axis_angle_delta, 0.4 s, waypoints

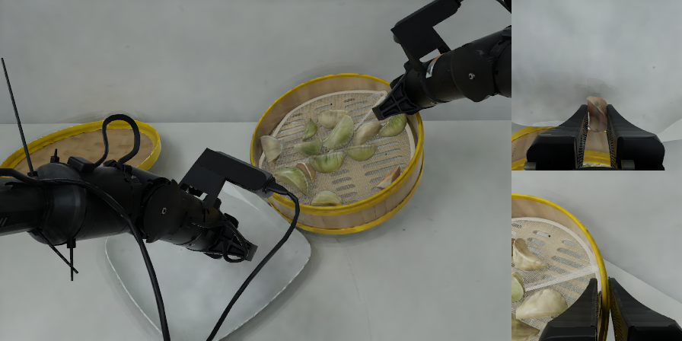R 542 -195 144, 72 9 -69, 40 -86 31, 9. L 354 72 50, 43 -28 -86, 54 84 0, 18. Camera 9 23 531, 70 0 -72, -1 -100 -2

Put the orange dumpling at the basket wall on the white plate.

right position: 0.0 0.0 0.0; rotation: -0.60 -0.32 0.73 0.3; gripper: 0.0
left position: 0.1 0.0 -1.1; rotation: 0.38 0.91 0.14 0.9; gripper: 1.6
